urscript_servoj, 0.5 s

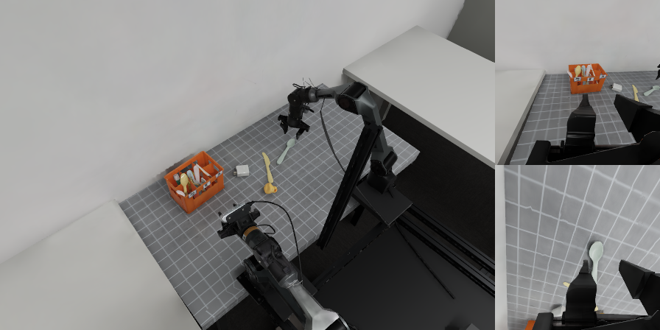R joints 10 123 -84 1 56 79, 400 -229 69, 0 1 -100, -94 -34 -1, 54. L joints -4 10 -7 -2 24 1, 180 284 239, 92 -9 -38, -10 -99 0, 46. Camera -286 585 1197, 47 -39 -79, -63 -78 0
servoj([0.1818, 2.1410, -1.4616, 0.0244, 0.9696, 1.3745]) # right
rq_move(116) # right
servoj([-0.0672, 0.1803, -0.1272, -0.0376, 0.4168, 0.0093]) # left
rq_move(136) # left

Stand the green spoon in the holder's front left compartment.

servoj([0.1805, 2.2300, -1.4299, 0.0188, 0.8603, 1.3754]) # right
rq_move(115) # right
